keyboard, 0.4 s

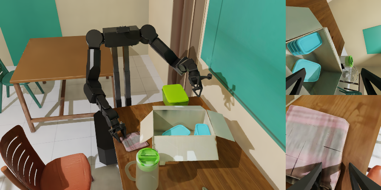R -136 1085 1071, 41 76 -50, -77 0 -63, 46. L 334 772 1165, 4 42 -91, -35 -85 -40, 99. Camera 1105, 0 57 83, 100 0 0

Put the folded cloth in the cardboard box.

R> d2 r2 x46
